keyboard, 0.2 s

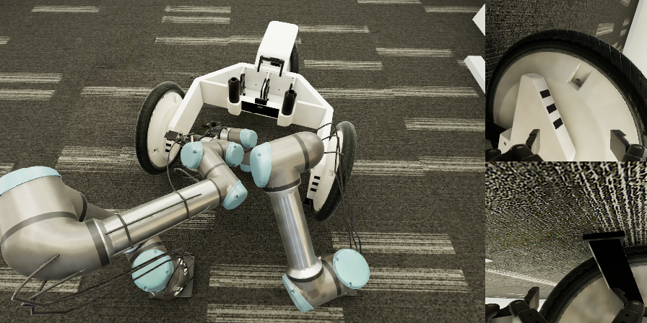R -208 985 737, -80 42 43, -47 0 -88, 80. L -259 798 561, -77 41 48, -52 -85 -10, 80. Camera 1076, 1 86 50, 100 -1 0

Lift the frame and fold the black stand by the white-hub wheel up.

R> x1 L> a7 f37 s19 k3 e5 j12
